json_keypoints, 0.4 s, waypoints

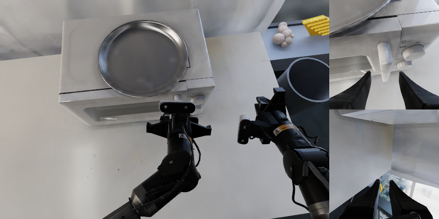R 383 -321 229, 80 -7 -60, 60 -2 80, 15. L 378 -88 210, 72 -10 -68, -15 -99 -1, 45. Camera 197 -30 781, 34 -4 -94, -11 -99 0
{"right": {"points": [287.6, -312.1, 301.0, 372.7, -320.4, 214.9, 393.9, -321.1, 243.2]}, "left": {"points": [291.3, -75.5, 291.4, 373.1, -120.4, 209.1, 383.1, -55.7, 209.9]}}

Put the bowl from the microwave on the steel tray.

{"right": {"points": [287.5, -311.9, 300.8, 372.4, -320.2, 214.5, 393.8, -320.9, 243.0]}, "left": {"points": [314.5, -78.4, 274.2, 396.5, -125.0, 193.2, 407.2, -60.2, 193.3]}}
